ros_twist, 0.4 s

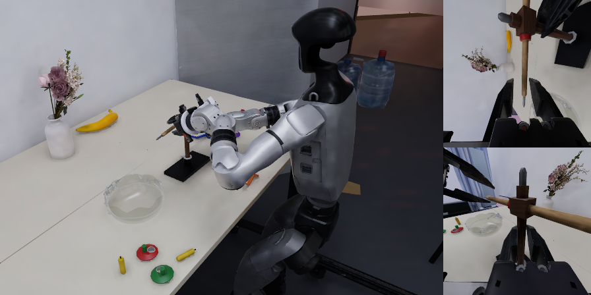R 385 66 142, 64 77 0, 77 -64 -1, 14. L 368 149 193, 86 -19 -48, -49 -3 -87, 25. Camera -264 889 718, 46 -72 -52, -84 -54 0

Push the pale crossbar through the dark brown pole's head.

right_twist: {linear: {x: 0.000, y: 0.000, z: 0.000}, angular: {x: 0.00, y: 0.00, z: 0.00}}
right_gripper: {position: 0.000}
left_twist: {linear: {x: -0.023, y: 0.005, z: 0.012}, angular: {x: 0.00, y: 0.00, z: 0.00}}
left_gripper: {position: 0.026}
